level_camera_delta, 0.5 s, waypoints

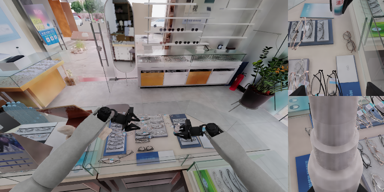R 223 627 375, -90 40 18, 19 -1 98, 29. L -31 533 373, 88 48 2, 2 1 -100, 55. Base. Camera 713, 0 64 77, 100 -1 0

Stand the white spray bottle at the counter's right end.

R559502499499500500494 L497497498499499500501 B500500500
